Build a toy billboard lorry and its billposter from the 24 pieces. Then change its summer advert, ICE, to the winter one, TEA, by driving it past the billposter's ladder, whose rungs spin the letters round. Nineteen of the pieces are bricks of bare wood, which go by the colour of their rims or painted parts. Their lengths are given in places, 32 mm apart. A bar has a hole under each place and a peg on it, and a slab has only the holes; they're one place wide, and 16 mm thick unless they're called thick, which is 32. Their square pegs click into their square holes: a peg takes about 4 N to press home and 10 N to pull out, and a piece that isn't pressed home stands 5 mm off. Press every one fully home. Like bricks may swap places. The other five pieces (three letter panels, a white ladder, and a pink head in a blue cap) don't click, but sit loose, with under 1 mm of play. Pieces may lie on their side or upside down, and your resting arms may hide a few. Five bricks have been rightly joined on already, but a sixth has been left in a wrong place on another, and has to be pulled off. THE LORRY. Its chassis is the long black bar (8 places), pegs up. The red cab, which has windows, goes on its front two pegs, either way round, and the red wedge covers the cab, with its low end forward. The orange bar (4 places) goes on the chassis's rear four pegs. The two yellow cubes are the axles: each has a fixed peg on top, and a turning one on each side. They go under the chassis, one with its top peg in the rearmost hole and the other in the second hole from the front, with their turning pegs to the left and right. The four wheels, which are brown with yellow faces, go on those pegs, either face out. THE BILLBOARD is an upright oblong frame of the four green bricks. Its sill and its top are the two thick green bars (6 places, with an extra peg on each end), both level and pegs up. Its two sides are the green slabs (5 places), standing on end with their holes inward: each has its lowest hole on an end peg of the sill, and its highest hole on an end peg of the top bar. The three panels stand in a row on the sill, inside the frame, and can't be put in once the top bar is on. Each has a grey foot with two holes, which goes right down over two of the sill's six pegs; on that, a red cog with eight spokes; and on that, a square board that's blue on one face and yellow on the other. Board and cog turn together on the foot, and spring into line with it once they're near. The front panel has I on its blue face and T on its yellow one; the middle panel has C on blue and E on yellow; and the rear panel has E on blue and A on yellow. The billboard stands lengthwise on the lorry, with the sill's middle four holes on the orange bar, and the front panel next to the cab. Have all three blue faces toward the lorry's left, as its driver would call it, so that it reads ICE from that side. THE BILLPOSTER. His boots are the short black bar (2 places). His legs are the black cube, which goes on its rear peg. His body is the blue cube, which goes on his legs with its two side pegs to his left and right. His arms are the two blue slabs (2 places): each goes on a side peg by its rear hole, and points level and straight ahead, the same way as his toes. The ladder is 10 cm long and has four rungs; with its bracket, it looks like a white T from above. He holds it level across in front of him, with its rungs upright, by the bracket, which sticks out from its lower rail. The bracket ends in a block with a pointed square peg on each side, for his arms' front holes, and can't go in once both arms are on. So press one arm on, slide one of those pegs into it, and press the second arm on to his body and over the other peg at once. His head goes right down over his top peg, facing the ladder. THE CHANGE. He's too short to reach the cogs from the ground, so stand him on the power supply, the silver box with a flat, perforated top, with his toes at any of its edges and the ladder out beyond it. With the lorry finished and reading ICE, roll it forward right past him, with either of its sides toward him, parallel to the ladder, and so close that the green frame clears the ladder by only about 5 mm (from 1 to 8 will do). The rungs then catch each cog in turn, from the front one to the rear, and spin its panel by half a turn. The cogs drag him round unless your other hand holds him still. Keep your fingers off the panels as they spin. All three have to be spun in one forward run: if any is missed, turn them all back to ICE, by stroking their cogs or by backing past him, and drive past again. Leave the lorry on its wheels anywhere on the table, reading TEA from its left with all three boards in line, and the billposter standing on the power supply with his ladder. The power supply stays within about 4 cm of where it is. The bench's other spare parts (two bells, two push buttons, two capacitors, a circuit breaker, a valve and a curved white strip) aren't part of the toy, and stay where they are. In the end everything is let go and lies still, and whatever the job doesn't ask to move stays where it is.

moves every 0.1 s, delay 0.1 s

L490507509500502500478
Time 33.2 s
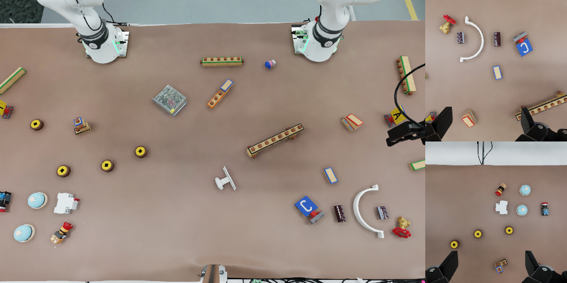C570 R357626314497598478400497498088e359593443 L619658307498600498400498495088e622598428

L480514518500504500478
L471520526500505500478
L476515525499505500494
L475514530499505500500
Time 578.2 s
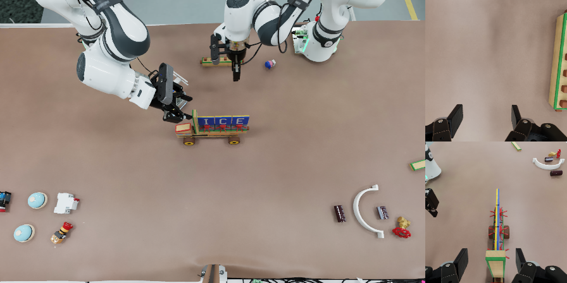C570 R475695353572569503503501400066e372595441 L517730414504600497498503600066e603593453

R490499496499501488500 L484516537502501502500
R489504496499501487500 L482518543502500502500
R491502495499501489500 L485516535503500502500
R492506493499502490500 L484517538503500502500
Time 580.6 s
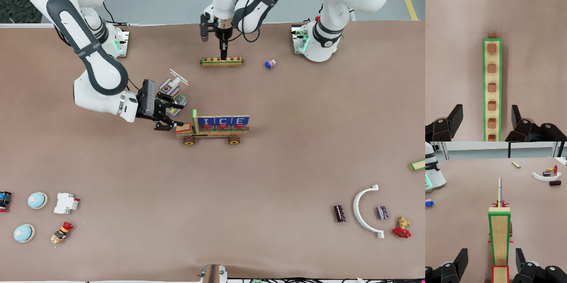C570 R467711354585552503503501400066e369599431 L505741449500600498499502600066e594597447

R503497490499502497500 L496504504
R504498493 L498503502
R504499496
R503500499
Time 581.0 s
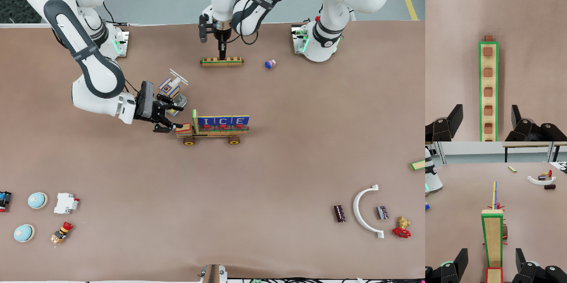C570 R467711352587550501501500400066e369599430 L504742450500600500498500600066e592598446

R502500500 L501498499
R501500502 L501498499
R501500502 L501498499
R501500502 L501498499
R501500502 L501498499
L501498499
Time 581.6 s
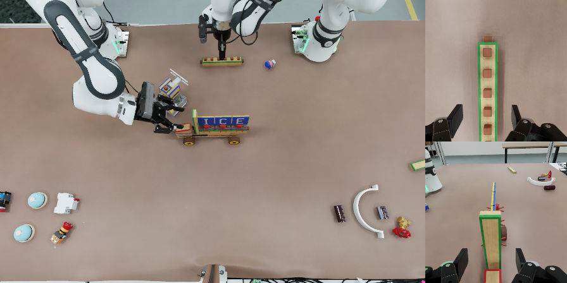C570 R468711351587549501502500400066e369600429 L504743450500600501499499600066e592598445

L501498499
L501498499
L501498499
L501498499
R508506500 L502509498
R515511500 L502518498
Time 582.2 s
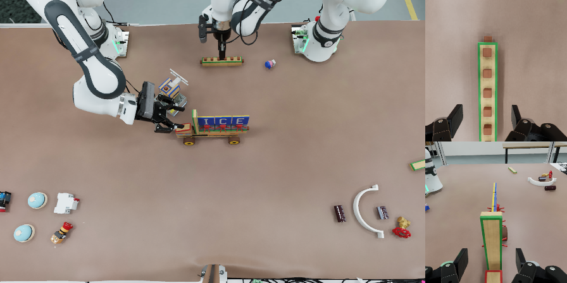C570 R468711352587549501502500400066e369600429 L504743450500600500499500600066e592598445

R520514500 L502525500
R518514499 L502524504
R517513497 L502526507504500499500
R515512495 L502525507504500499500
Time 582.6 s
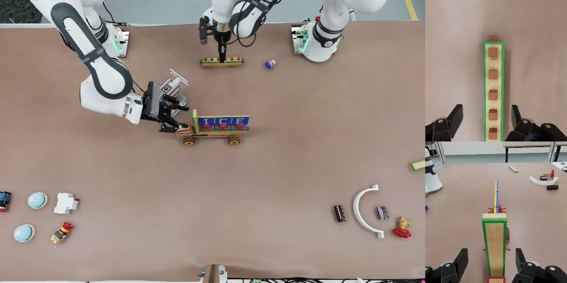C570 R473713353587550502502500400066e370601427 L504746448499600497499503600066e590599444

R514510495 L501524505503500499500
R514509495 L500523505503500499500
R513508496 L499521506503500499500
R513508496 L498520506504500499500
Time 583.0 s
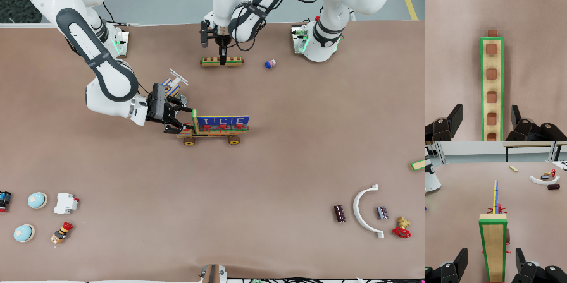C570 R476715353587549502502500400066e372603425 L505750448500600497499503600066e587601442

R512508496 L497519505503500499500
R511508496 L497519505503500499500
R509506496 L497516505503500500500
R506505496 L497514506503500500500
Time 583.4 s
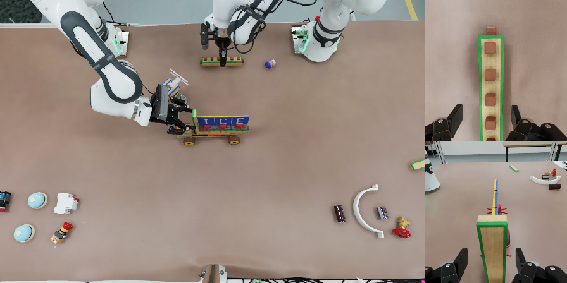C570 R478717353587549502502500400066e372604423 L505753448500600497499503600066e586602441

R504503496 L498511505503500499500
R503503496 L498510504503499499500
R503502497 L498509504503499499500
R503502497 L499510504503500499500
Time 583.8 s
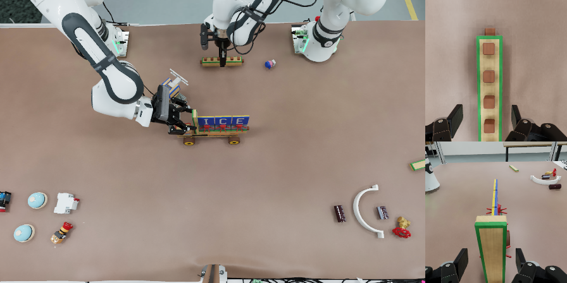C570 R479717353587550502502500400066e373604422 L504753448499600497499503600066e585603440

R503502497 L499509504503500499500
R502502498 L499508503
R501501498 L498504502
hold
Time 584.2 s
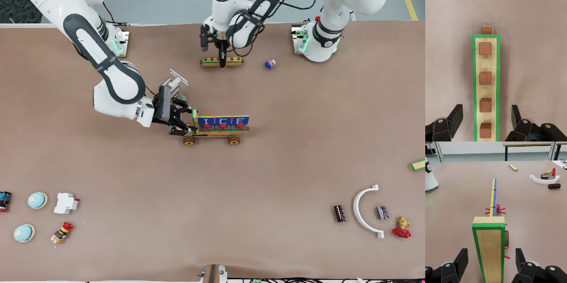C570 R480718352587550501501500400066e373605422 L504756450501600500498500600066e583604438

hold
L501497498
R498499500 L501497498
R498499501 L502498499
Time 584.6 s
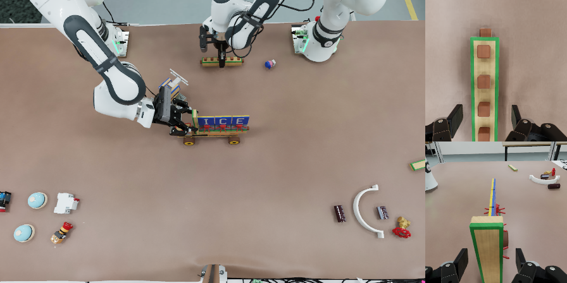C570 R480718352587550501501500400066e373605421 L504756450500600500498500600066e583605438

R498499501 L502498499
L502498499
L502498499
L502498499
R499500502 L502498499
R499500502500499500460 L502498499499500500460
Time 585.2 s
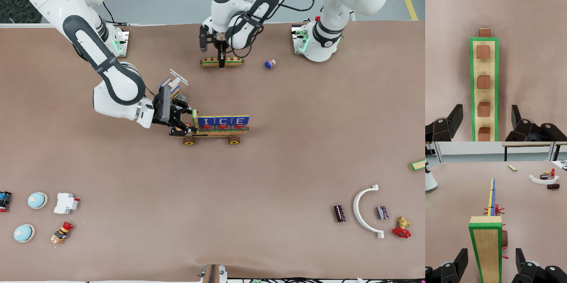C570 R480718351587550501501500400066e373605421 L504756450500600500499500600066e583605438

R499500502500499500460 L502497499499500500460
R499500502501500500460 L502498499499500500460
R499500502501500500460 L503498499500500500460
R499500502501500501465 L503499500500500500465
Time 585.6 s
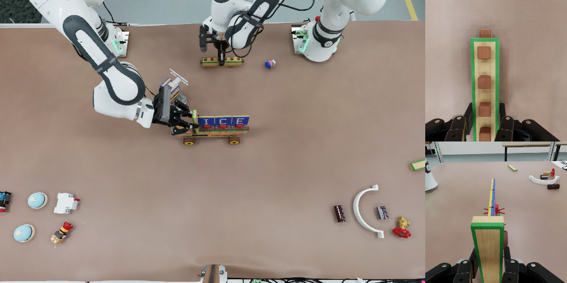C570 R480718351587549501501500400034e373605421 L504756450500600500499500600034e583605438

R499500502501500501469 L502500500500500500468
R499500502501500501469 L501499500500500500468
R499500502501500501469 L500499500500500500468
R499500502
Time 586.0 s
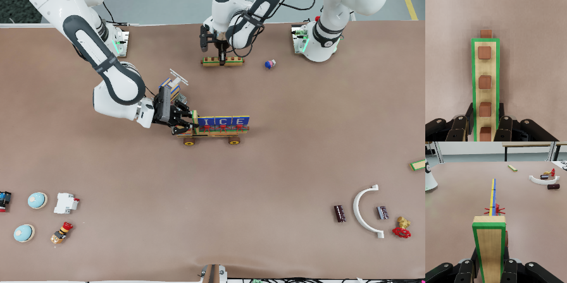C570 R480718352587549501501500400032e373605421 L504756449500600500499500600032e583604438

R499500502
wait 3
R499500502
R499500502
R499500502
R499500502
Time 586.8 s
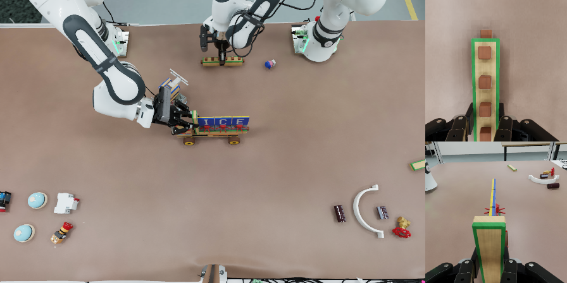C570 R480718351587550501501501400032e373605421 L504756449500600500499500600032e583604438

hold
hold
hold
hold
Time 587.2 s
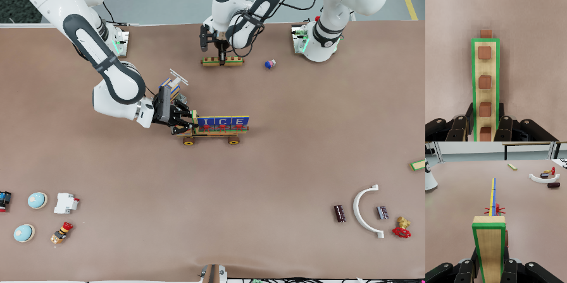C570 R479718352586550501501501400032e373605422 L504756449500600500499500600032e583604438

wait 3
L500488500
L500475500
L501461498
L503452493
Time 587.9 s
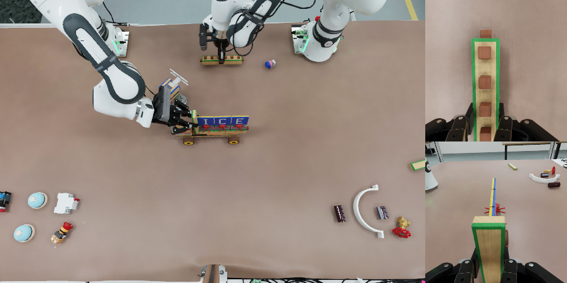C570 R479718352586550501501501400032e373605422 L503752451500600502499498600032e586602440

L506450491
L507449489497499499490
L508449489497499499490
L507449489497500499490
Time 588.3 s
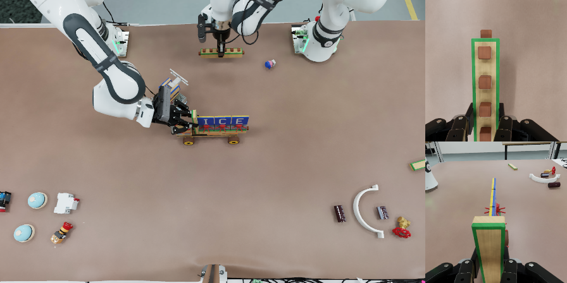C570 R479718352586550501501501400032e373605422 L503737449500600503499497600032e595596448

L506460491497500499490
L504459491497500499490
L503456492
L501451492
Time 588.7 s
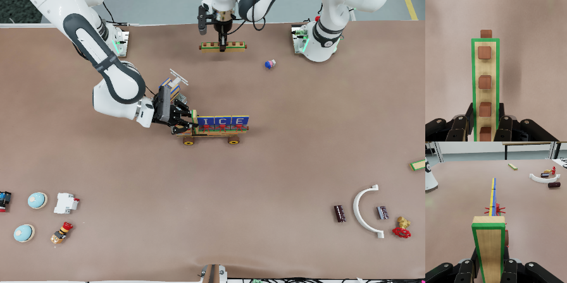C570 R479718352586550501501501400032e373605422 L505726447501600501499499600032e602592460

L499456492
L497453490
L497451489
L497446487
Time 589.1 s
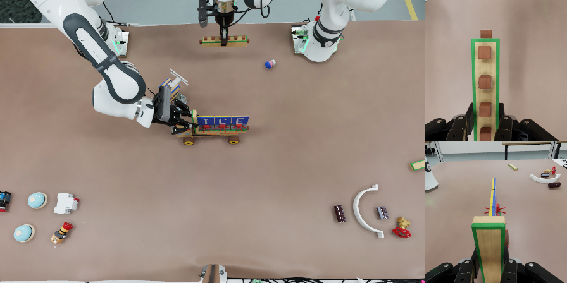C570 R479718352586550501501501400032e373605422 L506715445501600500499500600032e608591470

L496454489
L496456484
L497458479
L498457473
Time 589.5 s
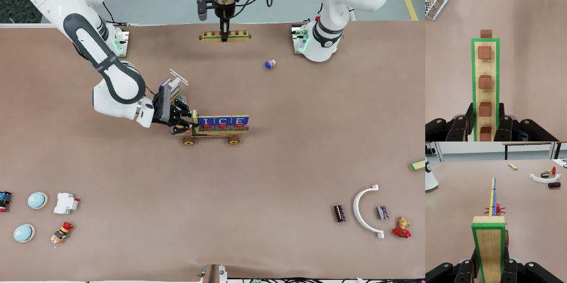C570 R479718352586550501501501400032e373605422 L506705441501600498499502600032e611591474

L497464477
L498470471
L498476465
L500479457
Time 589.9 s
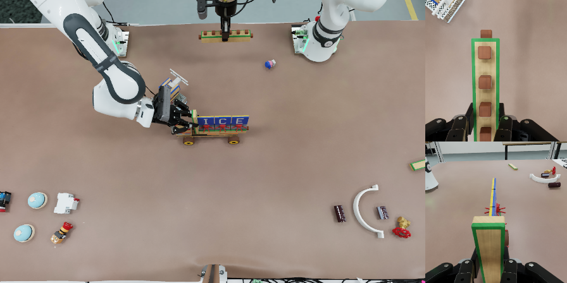C570 R479718352586550501501501400032e373605422 L506697432501600499499501600032e612591475

L499482463
L499486460
L498490457
L498494451
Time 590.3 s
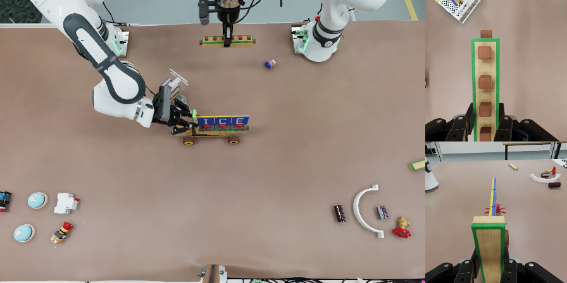C570 R479718352586550501501501400032e373605422 L508694422500600499498501600032e612591473

L496496459
L495498456503500499490
L495498454503500499490
L495498448
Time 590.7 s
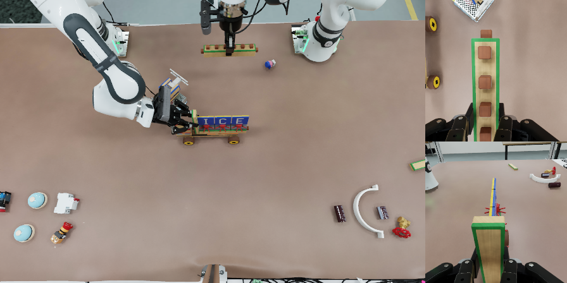C570 R479718352586550501501501400032e373605422 L509693410500600498498502600032e610591468

L495498456
L495499455
L495499453502501498490
L496499448
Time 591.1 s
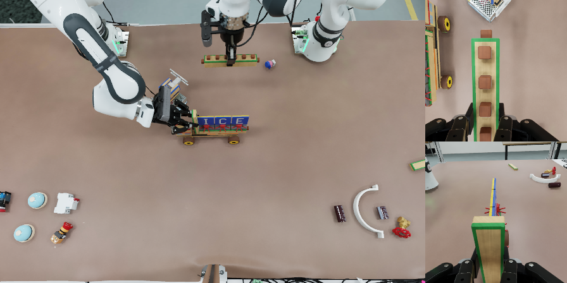C570 R479718352586550502501501400032e373605422 L510692398499600498498502600032e608591461

L496499455
L496500453503500499490
L497501451503500499490
L498501445
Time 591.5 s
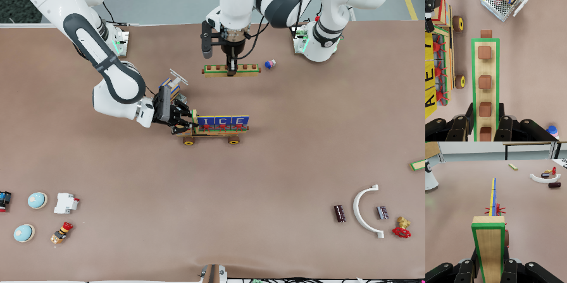C570 R479718352586550502501501400032e373605422 L510692387499600499499501600032e606592454

L497502454
L497503452
L497504450
L499504445
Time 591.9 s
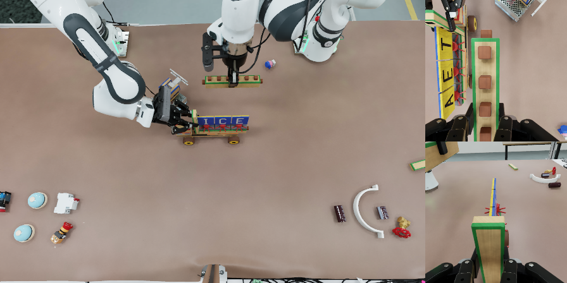C570 R479718352586550502501501400032e373605422 L511691375499600499499501600032e605594446

L498505453
L498515454
L498523458502500498490
L499527461502500497490
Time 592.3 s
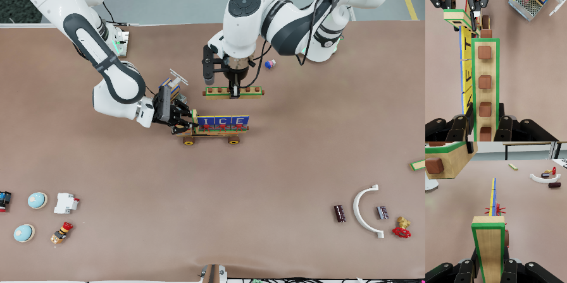C570 R479718352586550502501501400032e373605422 L511693364499600499499501600032e603596438

L498527463
L497523468e486516471
L493521474e486515475
L490518479
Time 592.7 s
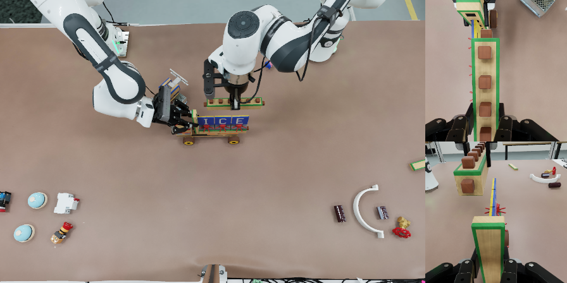C570 R479718352586550502501501400032e373605422 L512698357500600501499499600032e602599432

L487517484
L487517485
L489517484
L490518483
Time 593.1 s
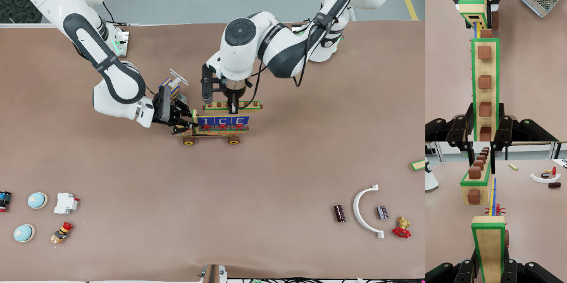C570 R479718352586550502501501400032e373605422 L510700357500600502500498600032e600601430

L490518482
L490517483
L491515484
L493513485
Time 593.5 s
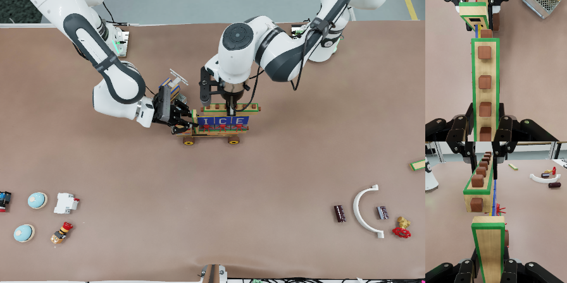C570 R479718352586550502501501400032e373605422 L509702356500600502500498600032e599602428

L494512486498498499490
L495511486498498499490
L495510489499497499490
L496508493
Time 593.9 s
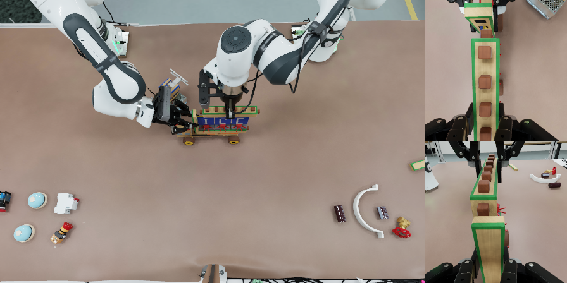C570 R479718352586550502501501400032e373605422 L508704353500600501500499600032e598603427

L497504497
hold
L501498501
L503498502
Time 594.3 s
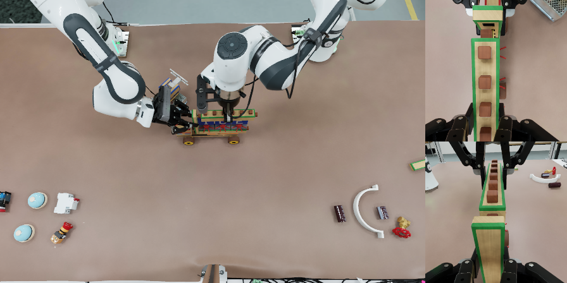C570 R479718352586550502501501400032e373605422 L507706352501600501498499600032e597605424

L503498502
L503498502
L503498502
L503498502
L503498502
L503498502
L503498502
L502498502
L500498502
L499499502
L499500502
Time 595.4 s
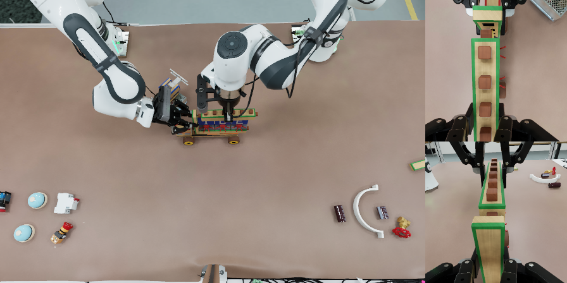C570 R479718352586550502501501400032e373605422 L507705352501600501498499600032e597604425

L499501502
hold
hold
hold
hold
L498501501
L498501500
L498501500
L498501499
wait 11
L497501499
L496501499
L496500499
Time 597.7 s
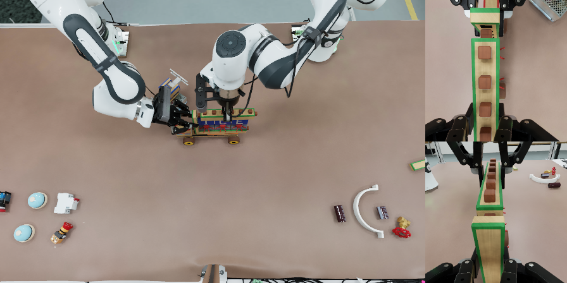C570 R479718352586550501501501400032e373605422 L506705352501600501498499600032e596605424

L497500500
hold
hold
L499499500
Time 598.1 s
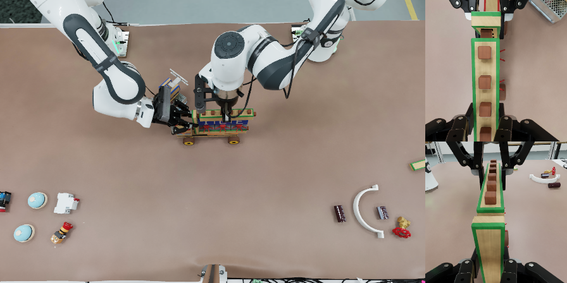C570 R479718352586550501501501400032e373605422 L505706352501600501498499600032e596605424

L498499500
L498500500
L498500500
hold
hold
